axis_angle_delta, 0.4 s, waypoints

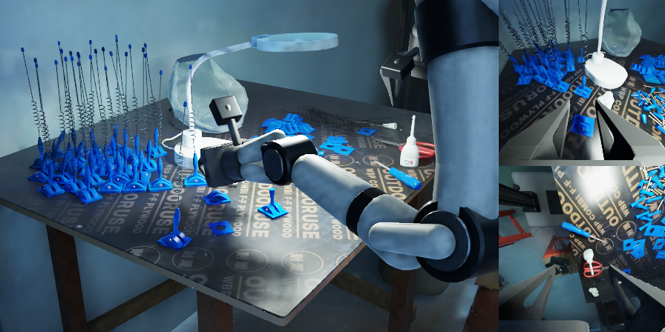R 314 -177 147, 4 0 -100, 100 1 4, 89. L 519 159 72, 91 -24 -35, -25 -97 0, 41. Camera -210 805 486, 64 -65 -40, -71 -70 -1

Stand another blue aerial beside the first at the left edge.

left position: 7.5 -2.2 -2.9; rotation: 0.10 -0.93 0.35 0.4; gripper: 4.2
